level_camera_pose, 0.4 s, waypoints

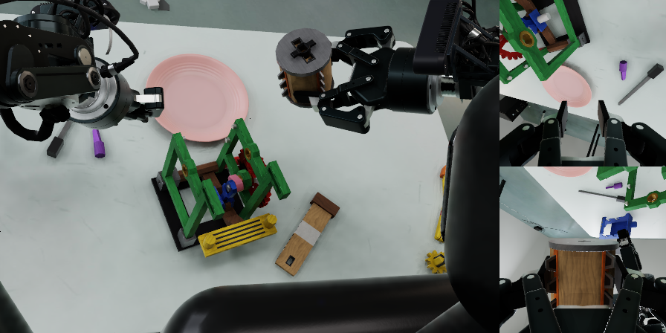R 225 532 435, -72 60 35, -29 20 -94, 63. L 8 662 417, 31 87 38, -93 35 -4, 40. Camera 857, 23 85 47, 96 -27 0
R556633359428560535471520406063 L502666354531587538407535496040

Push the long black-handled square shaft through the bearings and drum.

R560632358427558535461507408045 L495677356526591533403525505039
